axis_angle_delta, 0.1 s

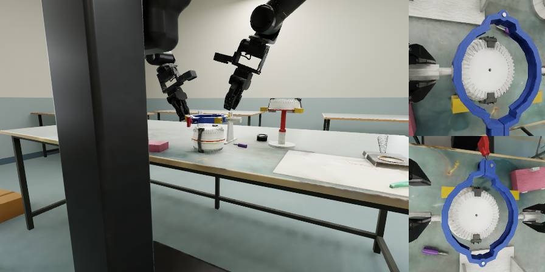R 255 -169 186, 2 38 -92, 100 -1 1, 43. L 292 63 134, -1 -43 -90, -100 2 -1, 21. Camera -479 -451 212, 87 47 -18, 47 -88 0

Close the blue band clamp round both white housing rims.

right position: 1.2 -1.2 -0.7; rotation: 0.78 0.41 -0.47 1.1; gripper: 4.4
left position: 0.0 0.0 0.0; rotation: -0.23 -0.94 -0.25 0.1; gripper: 0.0
